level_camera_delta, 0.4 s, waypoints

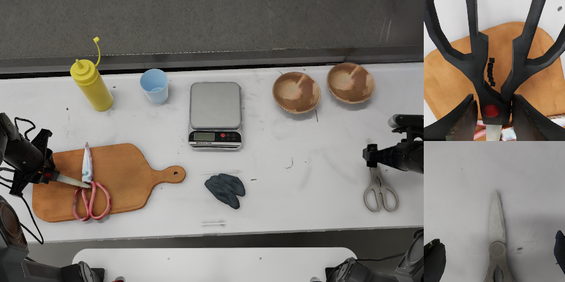R 414 778 294, 0 90 43, 100 0 0, 98. L -409 787 252, 1 100 -6, 23 5 97, 30. Camera 863, -1 92 39, 100 1 0

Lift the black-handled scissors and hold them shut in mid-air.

R500500500500500500501 L496492512507387503470
